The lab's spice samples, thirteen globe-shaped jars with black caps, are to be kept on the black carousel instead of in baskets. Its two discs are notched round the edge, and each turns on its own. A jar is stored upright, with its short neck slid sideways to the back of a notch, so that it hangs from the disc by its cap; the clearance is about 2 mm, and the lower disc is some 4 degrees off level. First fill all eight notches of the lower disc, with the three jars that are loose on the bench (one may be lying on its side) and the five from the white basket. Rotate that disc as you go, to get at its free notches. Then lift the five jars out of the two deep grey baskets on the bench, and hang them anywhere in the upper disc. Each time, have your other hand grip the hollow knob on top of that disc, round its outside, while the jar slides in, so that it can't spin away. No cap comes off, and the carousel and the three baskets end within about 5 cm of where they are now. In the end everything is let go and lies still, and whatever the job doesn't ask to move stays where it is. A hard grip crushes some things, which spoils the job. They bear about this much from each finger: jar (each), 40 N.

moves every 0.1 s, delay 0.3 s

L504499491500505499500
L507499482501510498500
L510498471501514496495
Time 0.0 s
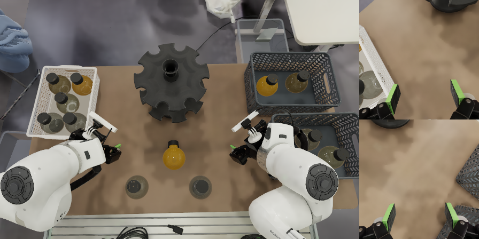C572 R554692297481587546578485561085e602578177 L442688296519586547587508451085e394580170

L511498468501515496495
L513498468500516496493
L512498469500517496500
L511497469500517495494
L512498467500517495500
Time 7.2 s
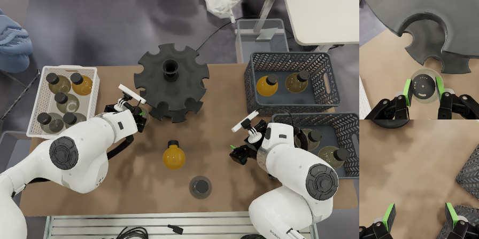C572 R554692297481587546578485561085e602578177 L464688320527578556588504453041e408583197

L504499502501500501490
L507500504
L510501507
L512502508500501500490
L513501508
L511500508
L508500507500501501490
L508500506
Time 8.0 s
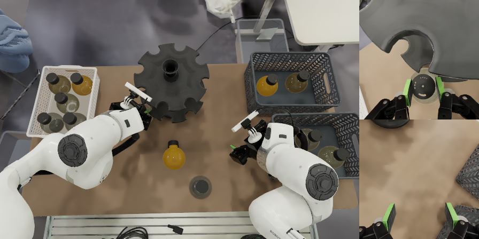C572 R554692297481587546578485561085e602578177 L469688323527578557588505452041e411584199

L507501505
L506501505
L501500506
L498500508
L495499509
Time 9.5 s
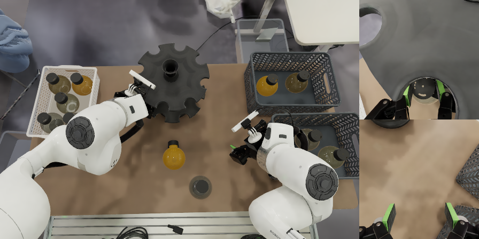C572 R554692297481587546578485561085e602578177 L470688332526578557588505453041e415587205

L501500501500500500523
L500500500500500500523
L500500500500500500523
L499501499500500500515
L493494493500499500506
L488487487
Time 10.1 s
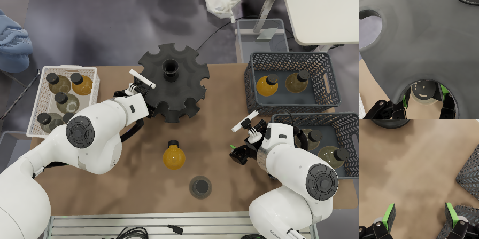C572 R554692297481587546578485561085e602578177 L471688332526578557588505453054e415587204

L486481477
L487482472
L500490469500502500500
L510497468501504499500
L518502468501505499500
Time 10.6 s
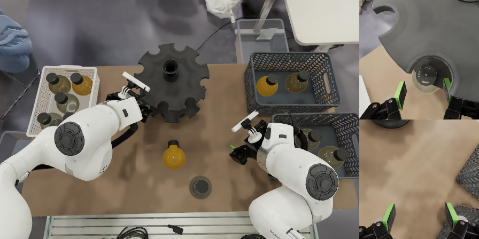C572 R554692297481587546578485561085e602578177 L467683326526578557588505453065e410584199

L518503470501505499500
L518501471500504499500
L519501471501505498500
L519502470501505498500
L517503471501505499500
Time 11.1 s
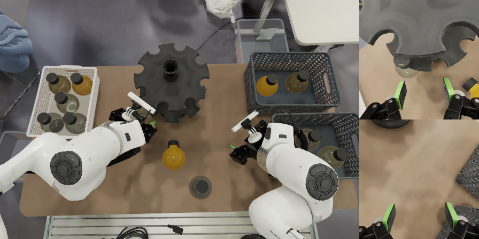C572 R554692297481587546578485561085e602578177 L474681311531577556584505447065e402582191

L518502471500506499500
L519501471500506499500
L518502470500506498500
L518502470501505498500
L518502471501505499500
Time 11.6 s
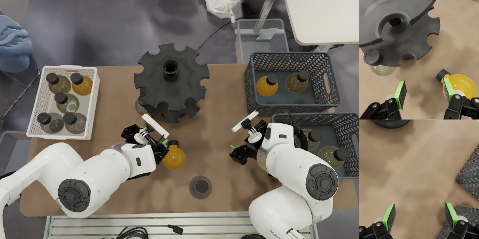C572 R554692297481587546578485561085e602578177 L484682296538576553579504438065e401581187

L519502471500506499500
L519501471500506499500
L518502470500506499500
L518502470500506498500
L519502471500506498500
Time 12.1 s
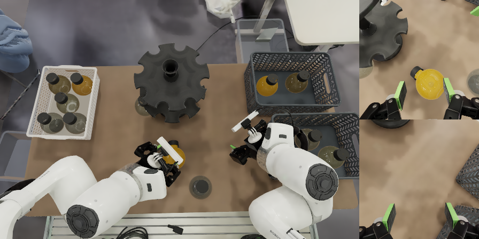C572 R554692297481587546578485561085e602578177 L495683281545574549571503430065e401580183

L518503471500507499500
L517502473500506499500
L511500483500503499500
L508501486500502499500
L508501486500503499500
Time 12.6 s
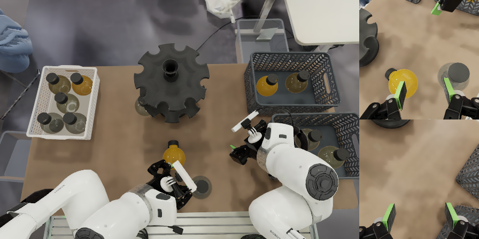C572 R554692297481587546578485561085e602578177 L506684266552573543562502422065e402580181

L509501484500504499500
L507501488
L504501493
L503501494500502500500
L503500495
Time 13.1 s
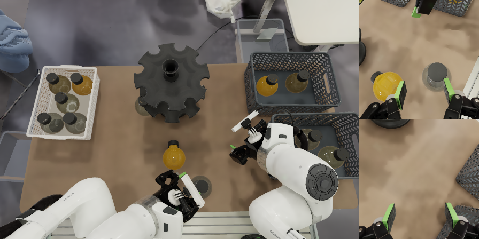C572 R554692297481587546578485561085e602578177 L511685259556572541558501419065e403580180

L504501493
L504501493500501499500
L504501494
L503501494500502499500
L502501496
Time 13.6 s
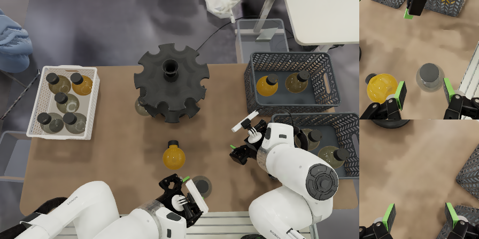C572 R554692297481587546578485561085e602578177 L513685255557572539556501417065e404580179

hold
hold
hold
hold
hold
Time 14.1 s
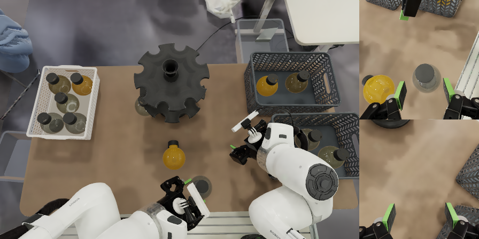C572 R554692297481587546578485561085e602578177 L514685254558572538555501416065e404580179

hold
hold
L505506503
L509512506
L513516509
L514516509
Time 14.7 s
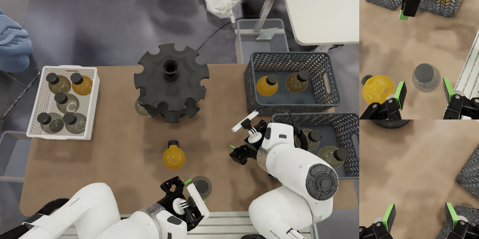C572 R554692297481587546578485561085e602578177 L514685254558572538554500416065e405580180

L510511507
L507508504
L504504504
L504504503
L503503502500500500467
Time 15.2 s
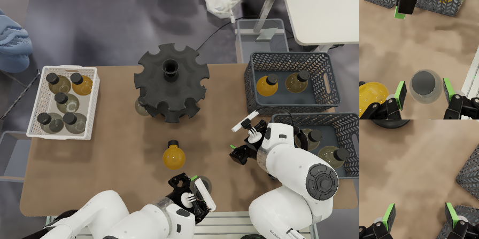C572 R554692297481587546578485561085e602578177 L520692257559572538554500416065e414582186

L502501501500500500467
L501500500500500500471
L500500500500500500480
L500500500500500500489
L500500500500500500491
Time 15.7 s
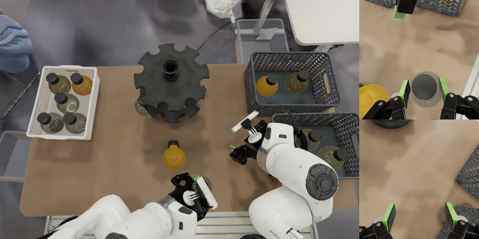C572 R554692297481587546578485561085e602578177 L521694258558572538555500416048e415583189

L500490500500500500491
L500479500500500500491
L496461502
L494461503501498501490
L496465500499499500490e466496491
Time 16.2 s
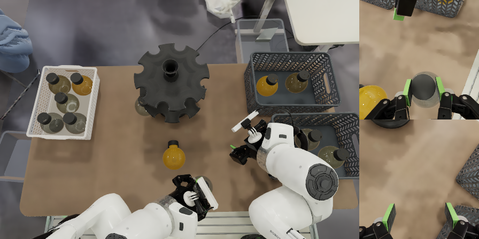C572 R554692297481587546578485561085e602578177 L521692258559571538554500416041e414582188

L485465503499496500490e463496485
L476469505499494500490e464498480
L468479507501492501490
L467491507501491501490
L467499509501490500490
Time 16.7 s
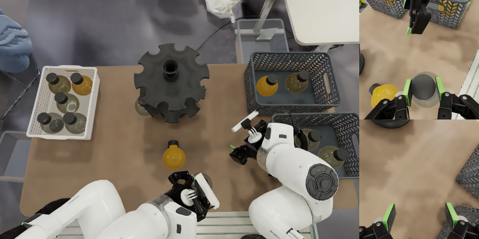C572 R554692297481587546578485561085e602578177 L517675260557571541558500418041e402580180

L467498510501490500490
L467499513501489501490
L470499516501489501490
L474499521501488500490
L476500523501488500490
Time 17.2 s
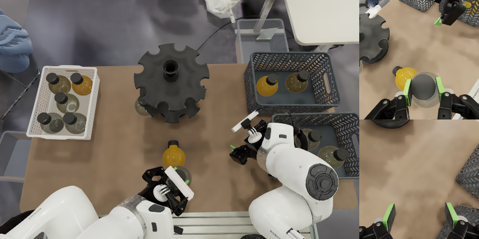C572 R554692297481587546578485561085e602578177 L500672264549571550571502429041e394580167

L480500527501488501490
L483499530501489501490
L487503532501489501490
L489507532501490500490
L493512531501491500490
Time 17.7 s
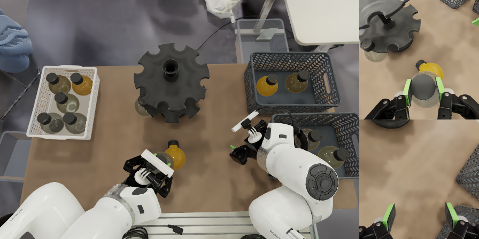C572 R554692297481587546578485561085e602578177 L487672276536571560584503446041e399581161

L495514530501491500490
L498518529501492500490
L500518527501493500490
L501512517500496500490
L501509514501497500490
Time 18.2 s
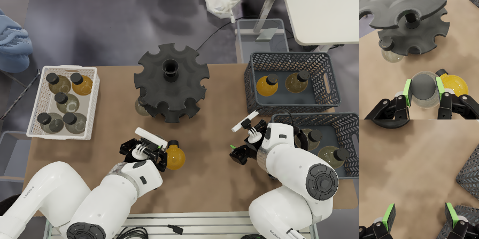C572 R554692297481587546578485561085e602578177 L481677292525571566592504461041e414582167

L500509513501497500490
L498512515501497501490
L501508511500497500490
L501504507
L500503506
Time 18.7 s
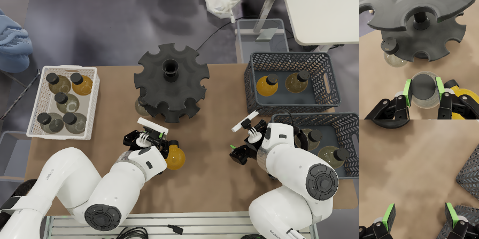C572 R554692297481587546578485561085e602578177 L481684301520570568595504468041e426585174

L499504506501498501490
L500505507
L500504506
L500504506500498500490
L498504507
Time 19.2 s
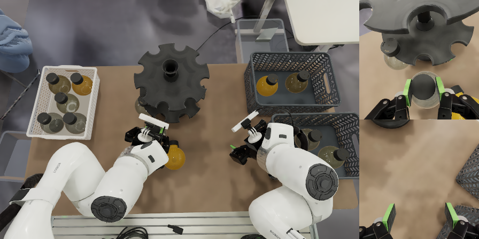C572 R554692297481587546578485561085e602578177 L481687304518570569596505471041e430586177

L501503504
L500500502
hold
hold
hold
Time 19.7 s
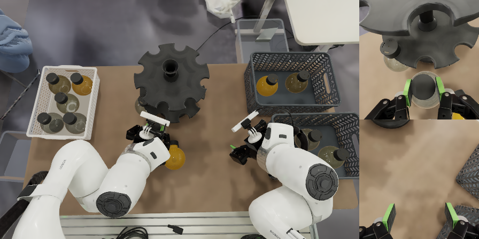C572 R554692297481587546578485561085e602578177 L481689307516570569596505472041e433588179

L501501505
L503502510500498501490
L505502514
L507500514
L506501513
L505501513
L505501511
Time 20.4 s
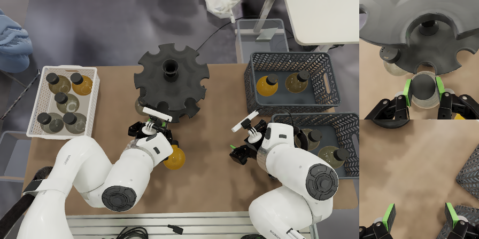C572 R554692297481587546578485561085e602578177 L482689310514570570596506474041e435589181

L505500510
L504500507
L503499506
L498499506500499500490
L493499507500498500490
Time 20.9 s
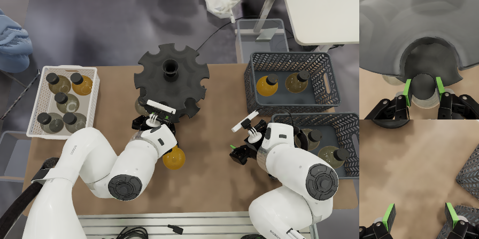C572 R554692297481587546578485561085e602578177 L484689316514570570596506474041e436590186

L487499508500497500490
L485498509500497500490
L484498511500497500490
L486498512500497500490
L492499508
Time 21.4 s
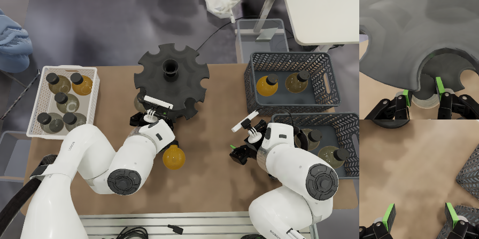C572 R554692297481587546578485561085e602578177 L481689319512570570597506478041e436590188

L495499507
L496499507500499500490
L494499509
L496499507500499500490
L498499504
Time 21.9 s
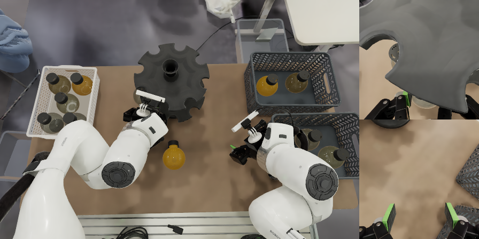C572 R554692297481587546578485561085e602578177 L476689323509570571598506482041e435590190

L498499504
L498499506500499500490
L497499508
L498499505
L500499502
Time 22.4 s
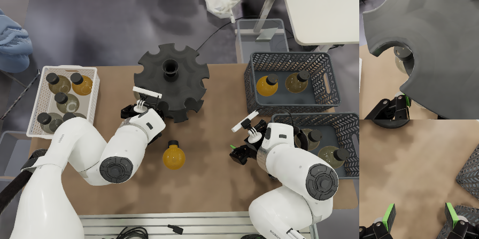C572 R554692297481587546578485561085e602578177 L474688326508570571598506483041e435590191

hold
hold
hold
L501499500500500500524
L501499500500500500524
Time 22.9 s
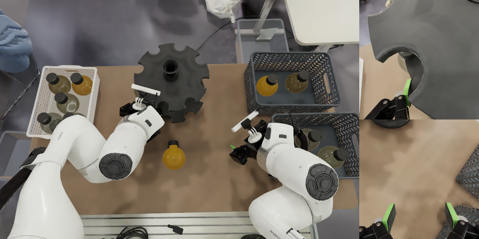C572 R554692297481587546578485561085e602578177 L473688327507570571599506484041e435591192

L500500500500500500523
L498502499500500500515
L495496492500500500506
L492489485
L491486473499501500500
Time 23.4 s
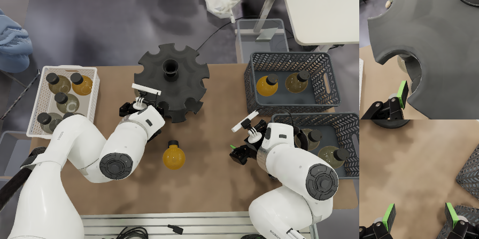C572 R554692297481587546578485561085e602578177 L473688327508570571599506484061e435590192

L491487469498501500500
L500494467495503501500
L508501467493505501500
L515506469491506501506
L514507472492507501506
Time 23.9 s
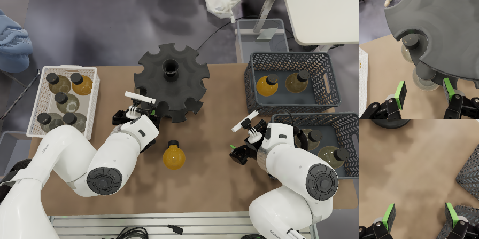C572 R554692297481587546578485561085e602578177 L470683317509571569598505482065e428586184

L516508472491507502509
L516508471492506502500
L517508471492507502506
L517508472492507502500
L516509472491507502505
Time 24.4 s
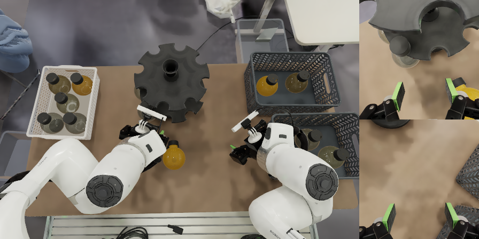C572 R554692297481587546578485561085e602578177 L479687302515581557595504470072e416582182

L516507474492507502500
L510503485495504501500
L508502488496503501500
L508503488496503501500
L510504485496504501500
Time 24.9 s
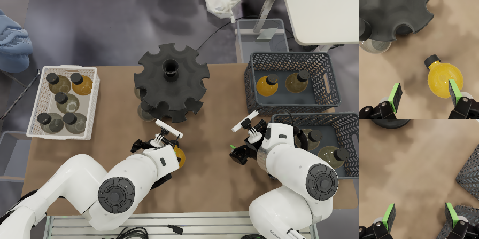C572 R554692297481587546578485561085e602578177 L487691287518589542591502458079e413581180

L507502490497503501500
L503501496
L504500496499501501505
L503500495499502501505
L504501494
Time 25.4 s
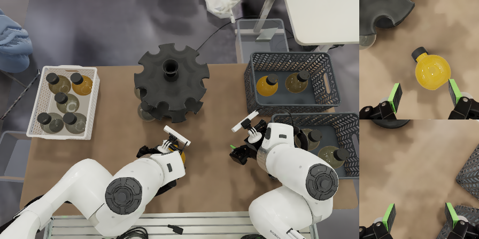C572 R554692297481587546578485561085e602578177 L491693281519592536588501452079e413581180

L504501495498501500500
L503501495498501501500
L504500495498502501500
L502499498
hold
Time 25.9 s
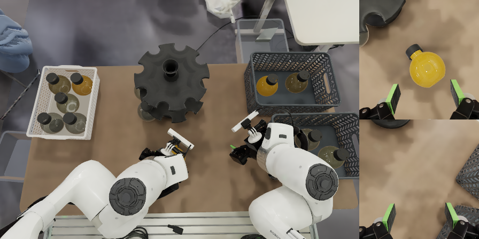C572 R554692297481587546578485561085e602578177 L493694278518593533587501450084e413581181

hold
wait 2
L502507503
L503516506
L505524509
L505524510
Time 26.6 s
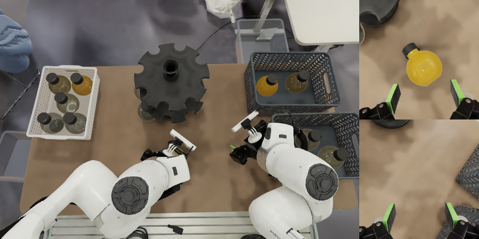C572 R554692297481587546578485561085e602578177 L494695278518593531586501449084e412581182

L505520509
L505518507
L504514506
L504512505
L503509505
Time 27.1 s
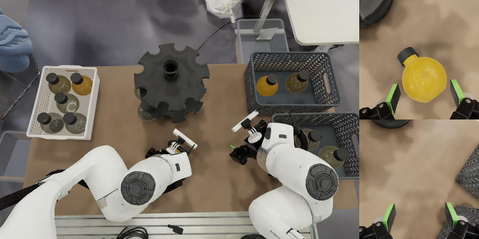C572 R554692297481587546578485561085e602578177 L496705281518593531586500449084e411584197

L502510504
L502506503500499499487
L501501502500499499487
L500498500500500500489
L500499499500500500489
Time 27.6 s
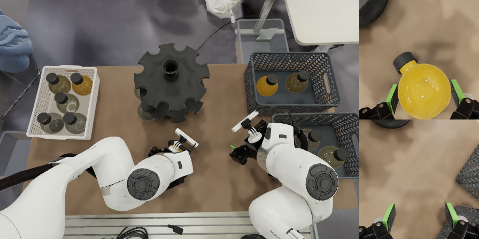C572 R554692297481587546578485561085e602578177 L497711283518593531586500449083e411587205

L499499500500500500489
hold
hold
hold
hold
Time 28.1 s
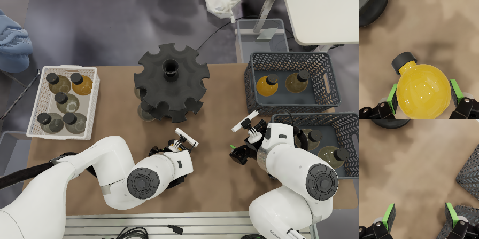C572 R554692297481587546578485561085e602578177 L497712284519593531586500449082e411587206

L500495499500496500490
L500491497500492500490
L499491495501487501490
L499496494500483501490
L499501495500482500490
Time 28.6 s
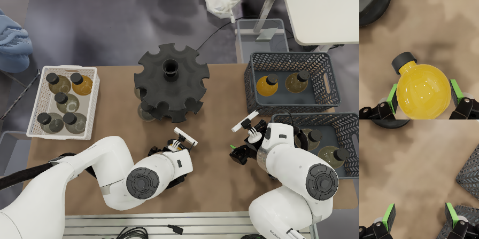C572 R554692297481587546578485561085e602578177 L497710283518593531588499452082e411587205

L499500497500483500490
L499500497501483500490
L499499497501482501490
L500499496501482501490
L500500496500482501490
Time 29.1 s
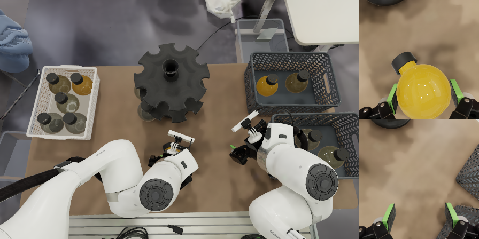C572 R554692297481587546578485561085e602578177 L496709280508593535598499481082e413585201

L500501496500483500490
L500501497500483500490
L500501497501482500490
L500501496500482501490
L500501496500483501490
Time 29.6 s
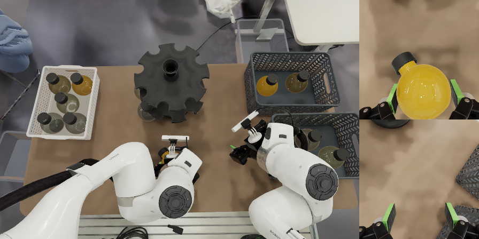C572 R554692297481587546578485561085e602578177 L495709278496593535599499513082e415586201

L500501496500483500490
L500502495500482500490
L500502495500482500490
L501504498500487501490
L501506499500492500490
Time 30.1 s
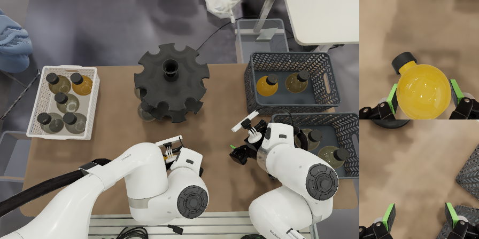C572 R554692297481587546578485561085e602578177 L495709275484593532589499545082e417587203

L500507499500495500490
L500503501
hold
hold
hold
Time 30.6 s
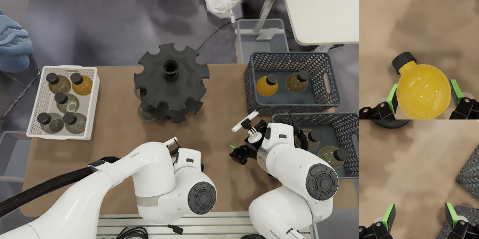C572 R554692297481587546578485561085e602578177 L495711273479594528580500560082e419588205

hold
hold
hold
hold
hold
hold
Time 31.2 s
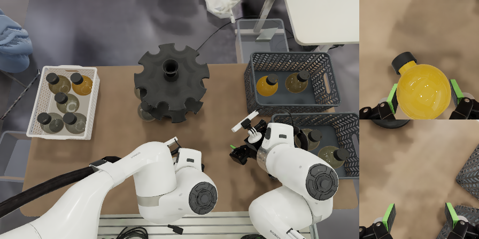C572 R554692297481587546578485561085e602578177 L495711273479593529580500560082e419589206

L500500500500500500514
hold
L502491497
L504482494
L503473492498498497500
L500471492495496495500
L492484498492494490500
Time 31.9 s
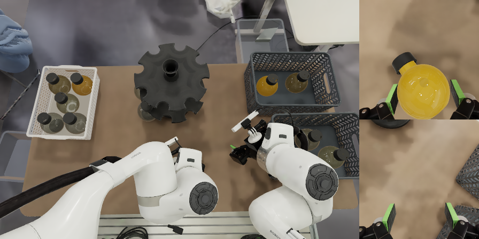C572 R554692297481587546578485561085e602578177 L496710273479593529580500560085e419588205

L489496501490493488500
L487503503490493486500
L489501503490493486500
L490499502490493486500
L489500502490493487500
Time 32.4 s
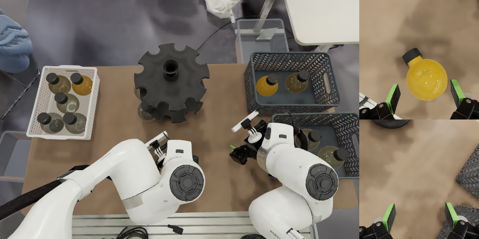C572 R554692297481587546578485561085e602578177 L494701272491598517573495569085e415584196

L489501503491493487495
L489501502491493486495
L489501502491493486493
L489501504490493486500
L490501504490493487494
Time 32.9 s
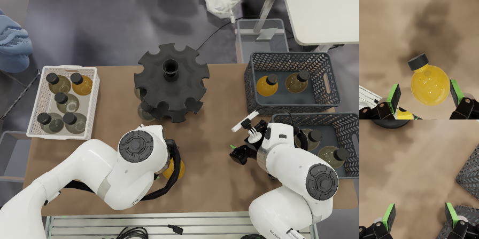C572 R554692297481587546578485561085e602578177 L489701274513599500560492579081e411583194

L490501504490493486500
L490502504491492486494
L490502504492492487500
L493501502495496492500
L496501502496497493500
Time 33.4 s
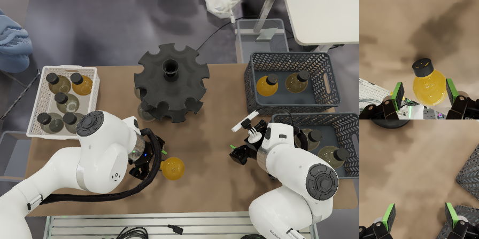C572 R554692297481587546578485561085e602578177 L483702276538591486546494588072e409583195

L496501502495496493500
L493502503495495492500
L494501502496497494500
L497500501497497494495
L495502503496496493495
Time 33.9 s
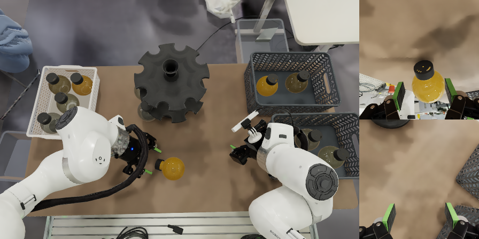C572 R554692297481587546578485561085e602578177 L480703277553583481537497593069e407583198

L494502503497497494500
L497501501499499497500
hold
hold
hold
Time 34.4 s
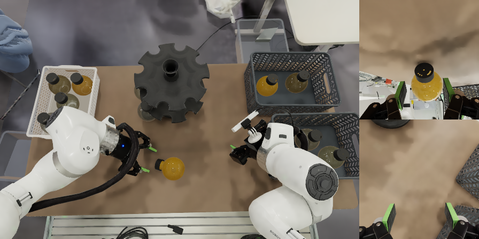C572 R554692297481587546578485561085e602578177 L477704278562576479532500595064e405584201

hold
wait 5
L504506499
L507512497
L511519496499499499500
L512519497
